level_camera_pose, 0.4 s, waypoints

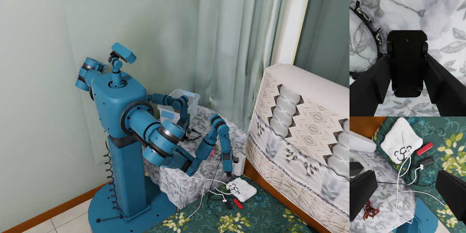R 286 1145 1185, 21 97 14, -10 16 -98, 72. L 54 1262 1594, -1 100 1, -37 1 -93, 33. Camera 1314, 0 56 83, 100 0 0
R572786546521597514490516402072 L513816648499600501463501407033

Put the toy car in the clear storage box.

L515783643501600500452501412000
